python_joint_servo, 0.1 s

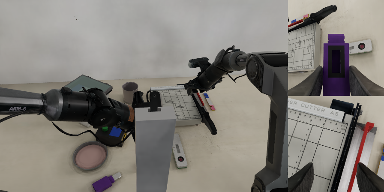R joints -1 117 -82 27 34 -37, 496 -257 45, 44 22 -87, 30 -95 -8, 53. L joints -63 85 -51 11 14 29, 207 -51 149, 39 -61 -69, -88 -1 -48, 31. Camera -227 20 603, 78 -7 -62, -9 -100 0
right.servo_j([-0.017, 2.045, -1.435, 0.467, 0.587, -0.648])
right.gripper.move(0.053)
left.servo_j([-1.094, 1.485, -0.884, 0.199, 0.240, 0.514])
left.gripper.move(0.031)

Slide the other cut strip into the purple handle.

right.servo_j([-0.094, 2.019, -1.359, 0.344, 0.393, -0.440])
left.gripper.move(0.000)
